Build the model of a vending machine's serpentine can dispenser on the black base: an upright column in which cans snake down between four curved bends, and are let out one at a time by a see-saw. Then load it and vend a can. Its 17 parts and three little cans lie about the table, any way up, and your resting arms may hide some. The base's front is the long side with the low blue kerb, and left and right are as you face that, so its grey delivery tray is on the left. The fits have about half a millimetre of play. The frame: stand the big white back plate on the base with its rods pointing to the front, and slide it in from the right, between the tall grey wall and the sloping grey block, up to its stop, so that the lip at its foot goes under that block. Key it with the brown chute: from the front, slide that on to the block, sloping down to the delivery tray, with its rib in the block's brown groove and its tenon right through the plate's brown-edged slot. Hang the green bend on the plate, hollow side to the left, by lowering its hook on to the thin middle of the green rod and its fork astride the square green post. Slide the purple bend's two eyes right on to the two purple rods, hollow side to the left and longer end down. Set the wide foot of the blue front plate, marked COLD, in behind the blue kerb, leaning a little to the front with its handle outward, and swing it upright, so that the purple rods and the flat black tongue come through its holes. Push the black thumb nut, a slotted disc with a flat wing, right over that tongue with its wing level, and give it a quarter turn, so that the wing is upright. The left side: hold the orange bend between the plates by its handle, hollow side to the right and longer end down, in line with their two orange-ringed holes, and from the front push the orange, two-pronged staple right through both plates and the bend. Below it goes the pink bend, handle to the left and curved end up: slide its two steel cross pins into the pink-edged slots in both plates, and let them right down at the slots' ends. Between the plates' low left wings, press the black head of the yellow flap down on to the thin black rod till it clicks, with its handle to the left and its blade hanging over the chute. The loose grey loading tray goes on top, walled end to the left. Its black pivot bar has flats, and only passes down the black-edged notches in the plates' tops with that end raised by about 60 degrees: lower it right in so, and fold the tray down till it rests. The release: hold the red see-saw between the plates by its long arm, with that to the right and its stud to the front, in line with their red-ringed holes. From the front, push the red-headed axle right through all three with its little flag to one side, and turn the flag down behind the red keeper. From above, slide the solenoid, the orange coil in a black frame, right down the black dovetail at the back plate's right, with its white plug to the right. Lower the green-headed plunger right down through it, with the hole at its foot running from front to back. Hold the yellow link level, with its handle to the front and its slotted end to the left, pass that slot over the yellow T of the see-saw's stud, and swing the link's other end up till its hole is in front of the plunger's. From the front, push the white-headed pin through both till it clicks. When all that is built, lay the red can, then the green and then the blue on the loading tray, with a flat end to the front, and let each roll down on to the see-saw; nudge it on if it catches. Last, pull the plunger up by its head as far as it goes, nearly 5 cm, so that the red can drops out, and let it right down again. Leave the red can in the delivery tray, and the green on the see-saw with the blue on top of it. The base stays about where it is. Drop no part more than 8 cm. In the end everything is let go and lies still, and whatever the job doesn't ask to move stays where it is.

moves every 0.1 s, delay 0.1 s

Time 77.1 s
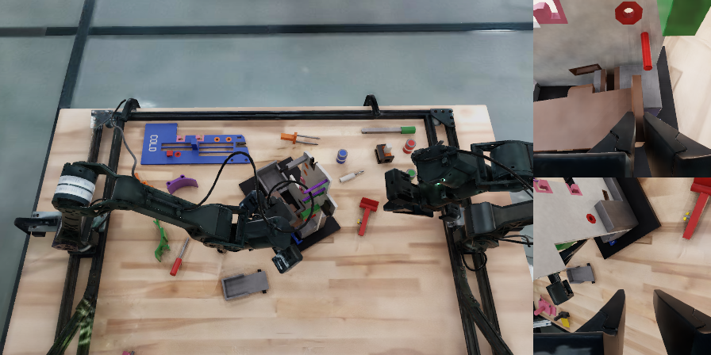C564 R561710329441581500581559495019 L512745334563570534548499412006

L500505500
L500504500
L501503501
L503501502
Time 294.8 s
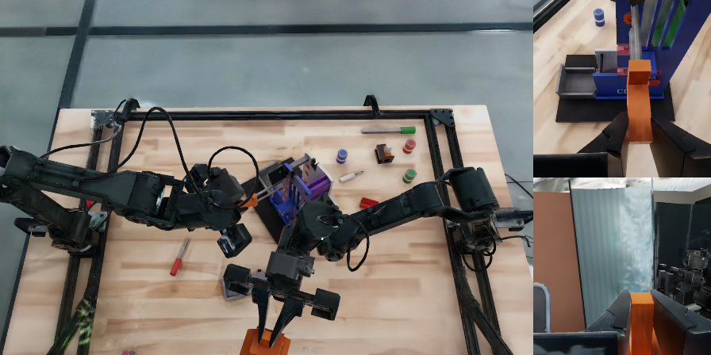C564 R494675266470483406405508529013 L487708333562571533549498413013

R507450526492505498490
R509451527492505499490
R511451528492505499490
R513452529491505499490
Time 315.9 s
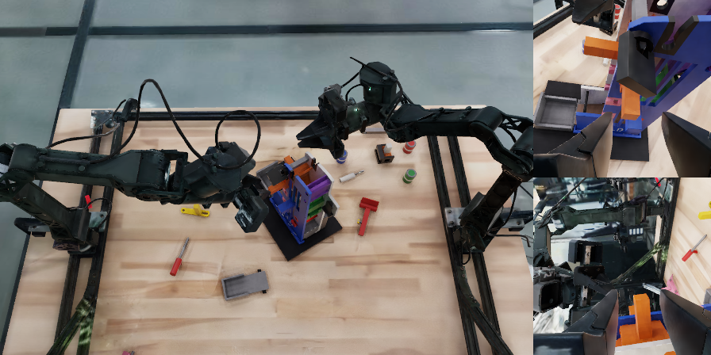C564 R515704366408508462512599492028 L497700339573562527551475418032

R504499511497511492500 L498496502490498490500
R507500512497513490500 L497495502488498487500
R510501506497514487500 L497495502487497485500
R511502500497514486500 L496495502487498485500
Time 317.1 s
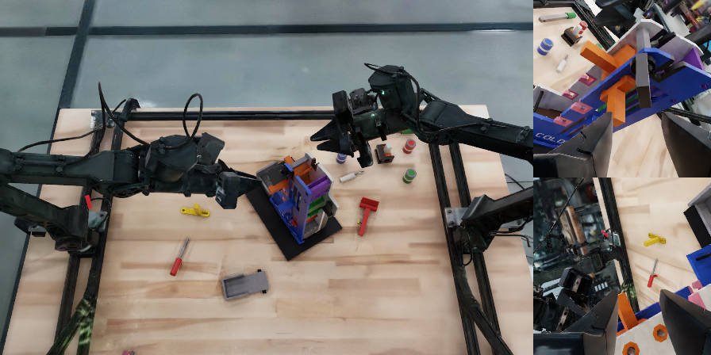C564 R524704364410542492543587477028 L495695340592537513537431437032

R509502489500503494500 L496496501496500494500
R510501489500503494500 L496497501496500494500
R510502489500502494500 L496497501495500495500
R510503490501502494500 L499498501497500496500
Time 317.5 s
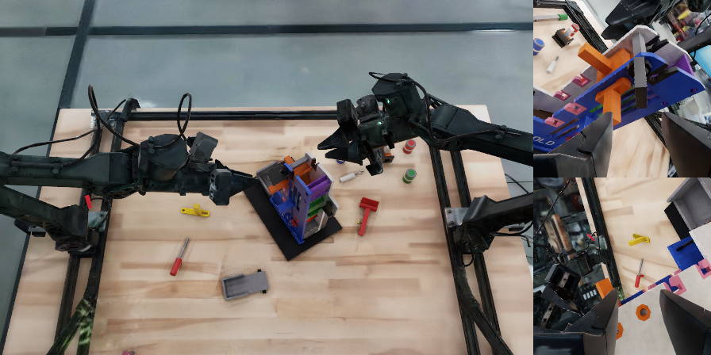C564 R528705359413550495550584476028 L494694341594531511531425441032

R511502490501502494500 L502499501498500497500
R511501491501502494500 L503499500
R512502491501502495500 L503500500498500498500
R512502491501502495500 L504500501
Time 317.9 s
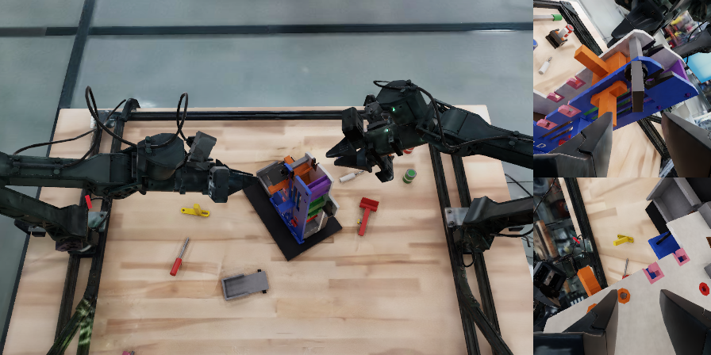C564 R533706355418557498556580477028 L494693341596527511528423443032

R511502491501502495500 L504501501498500498500
R511502491501501495500 L504500501
R512502492501501495500
R513502493501501495500
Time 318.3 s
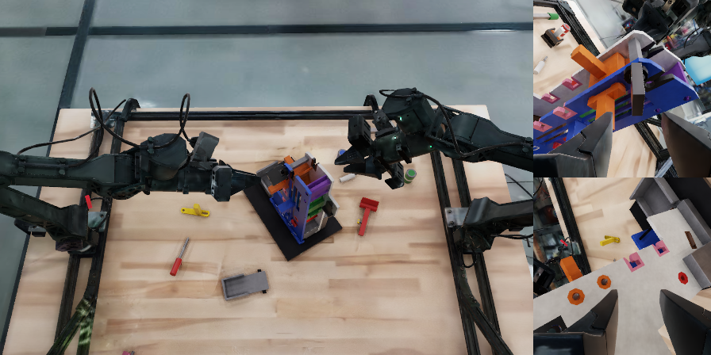C564 R537706352422562500561576477028 L496694341596526510527421445032

R513502493502501495500
R513502493502501495500
R513502493502501495500
R514502493502502495500
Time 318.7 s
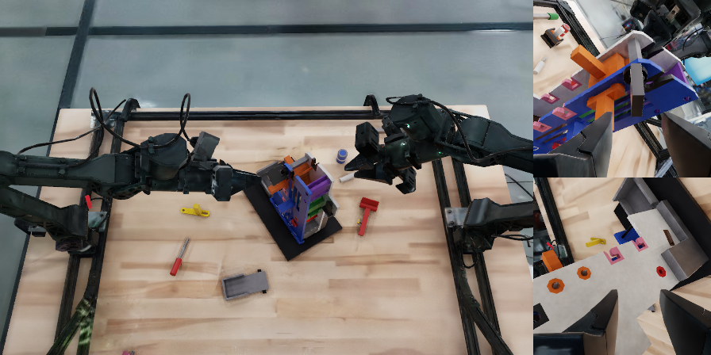C564 R543707349427568502566572478028 L496694341596525510527421445032

R514502494502502496500
R510502496501501497500
R510502496501501497500
R512502496502501496500
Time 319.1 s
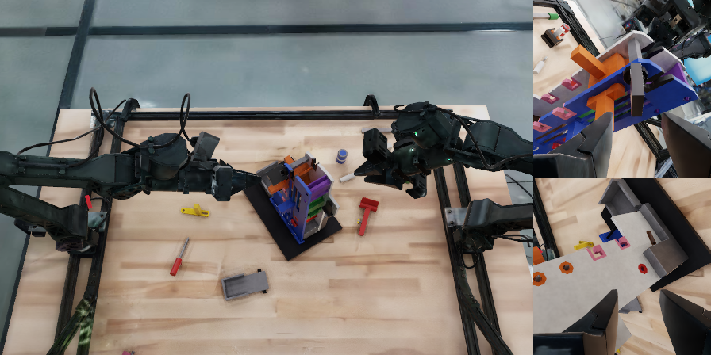C564 R547708346430572505569569478028 L496694341596525510527421445032

R513502496502501496500
R512502496502500496500
R510501496501500497500
R509501497502501497500
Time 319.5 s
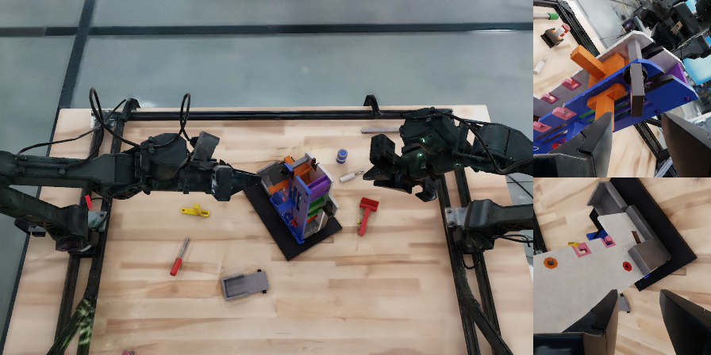C564 R552709345434575507573566480028 L496694341596525510527421445032

R508501498502501498500
R508501498501501498500
R507501498501500498500
R505501498
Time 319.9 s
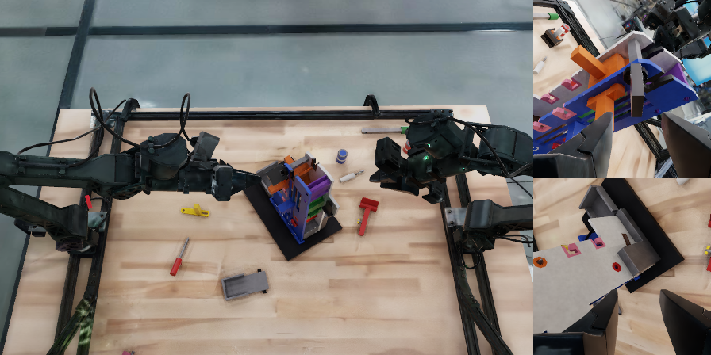C564 R556709344437577509575564481028 L496693341596525510527421445032

R505500499501500498500
R505500499
R506500499
R505501499501501499500
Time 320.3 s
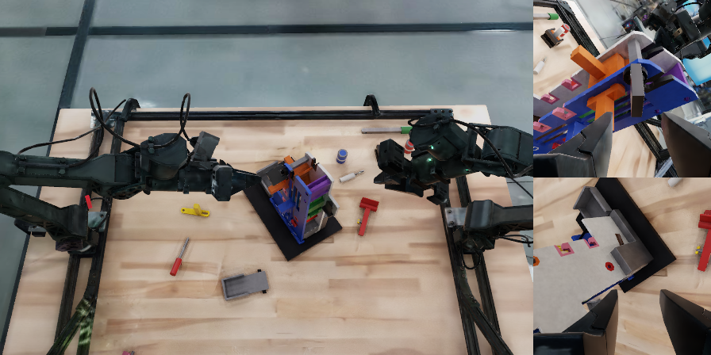C564 R558709343438578509576562481028 L496693341596525510527421445032

R505501499
R505501500501501498500
R505501499
R505501499501500499500
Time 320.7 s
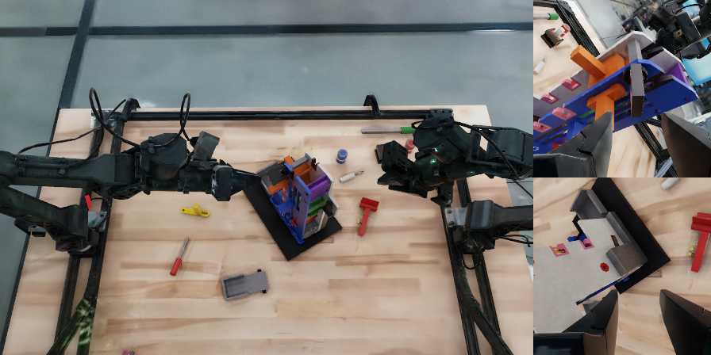C564 R560709343440579511577561482028 L496693341596525510527421445032

R505501499501500498500
R505501499
R505500499501500499500
R503501500
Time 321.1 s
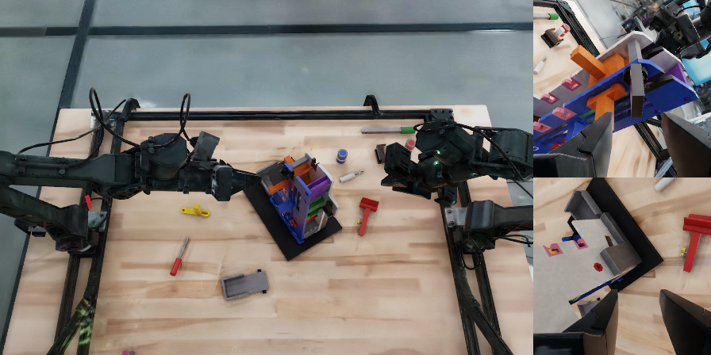C564 R562710342441580512578560482028 L496693341596525510527421445032

hold
hold
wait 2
L504501500500500499500
L507502500
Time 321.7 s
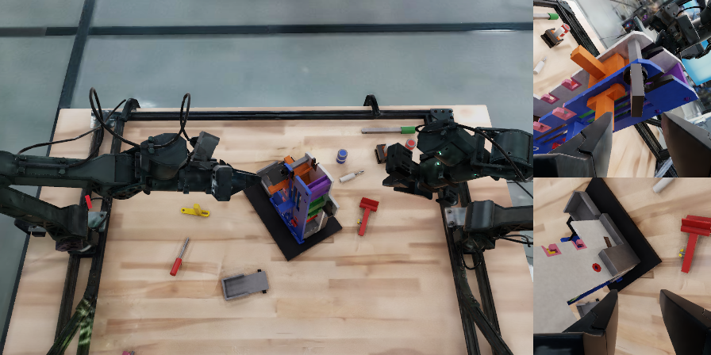C564 R562710342442580512578560483028 L496694341596525510527421445032

L509503500
L508501500
L508501500500500499500
L507500500
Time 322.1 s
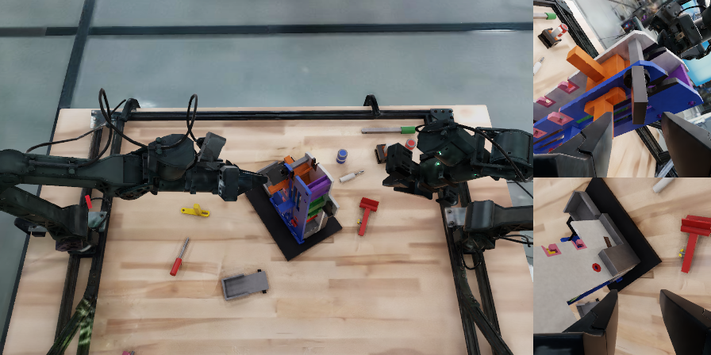C564 R562710342442580512578560483028 L499695341596525510526421445032

L506501500
L505500500
L505501500
L505501500
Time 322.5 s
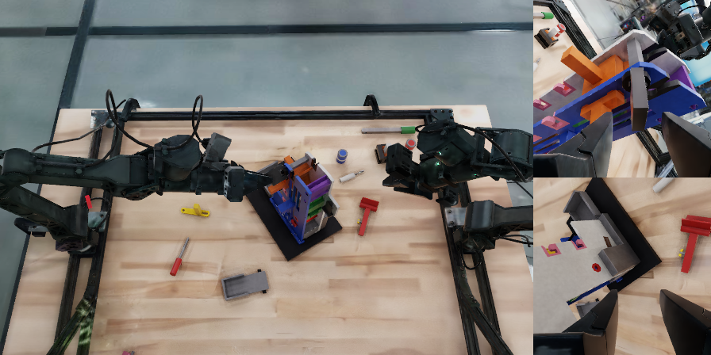C564 R562710342442580512578560483028 L501695341597524510525420445032

L505501500500500499500
L505501500
L504500500
L504501500
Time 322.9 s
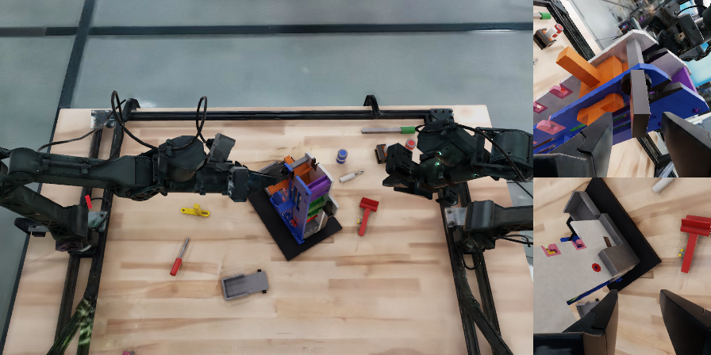C564 R562710342442580512578560483028 L503696341597523510525420445032

L505500500
L506501500
L505501500
L504500500500500499500
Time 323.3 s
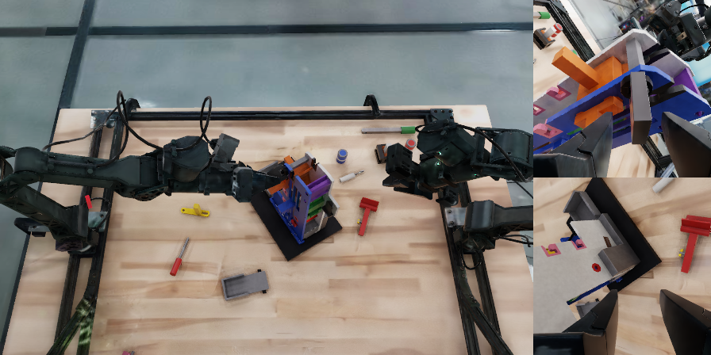C564 R562710342442580512578560483028 L505696341597523510525420445032

L502499500500499499468
L501500500500500500468
L500501500501500500480
L500500500501500500492
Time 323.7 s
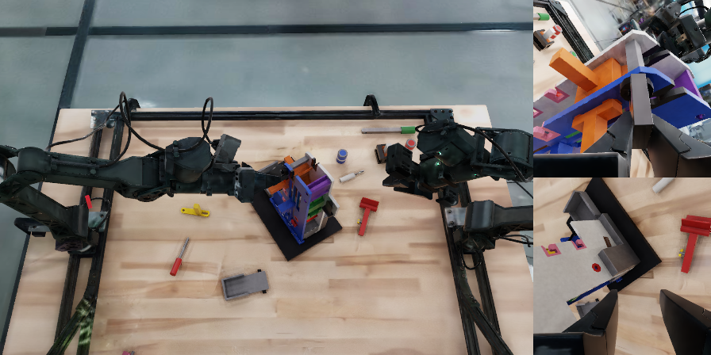C564 R562710342442580512578560483028 L506696342597523510525420446009

L500500500500500500492
L500500500500500500492
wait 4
L501499500505500506492
L501498500509500511492
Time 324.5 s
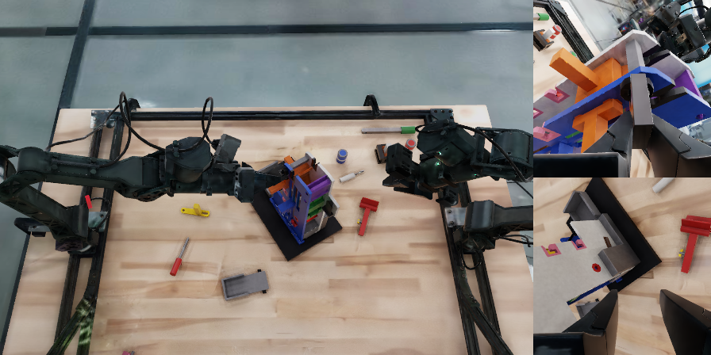C564 R562710342442580512578560483028 L506696342597524510525421445009

L501497500513500511492
L500499501514500509492
L500501501514499508492
L499501501514499508492
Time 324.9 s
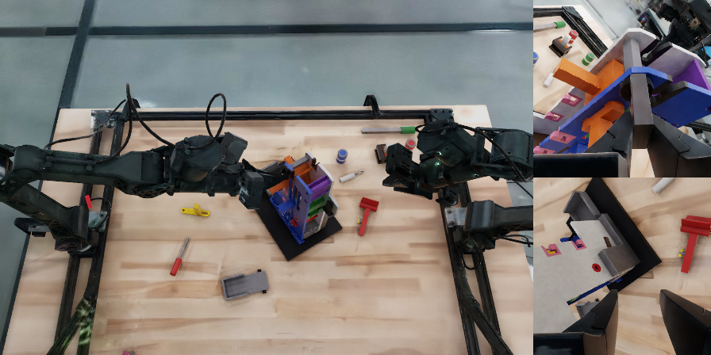C564 R562710342442580512578560483028 L506696342592535515536436432009

L499501501514499508492
L499500502514500508492
L500500502514500508492
L500500502514499508492
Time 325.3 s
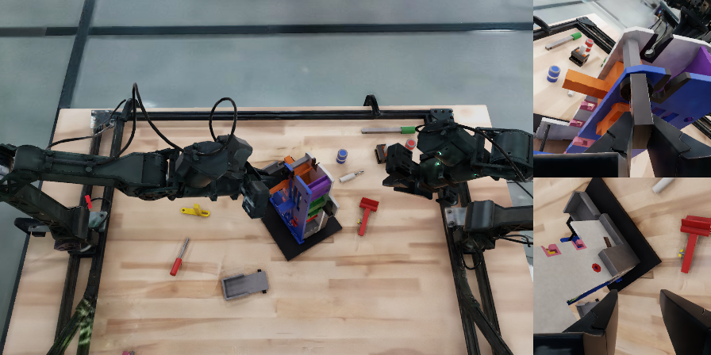C564 R562710342442580512578560483028 L505697343588542523542454421009

L500500502515499509492
L499500502515499508492
L499500502514499508492
L499500501514499508492
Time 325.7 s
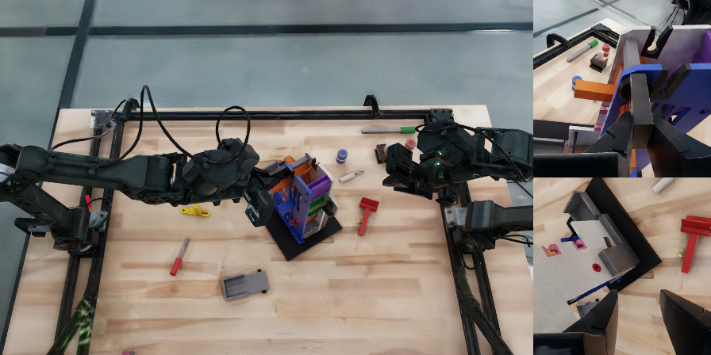C564 R562710342442580512578560483028 L505697343583546532546477414009

L500500502514499509492
L500500502514500508492
L499499502509500505492
L500499500503500501492
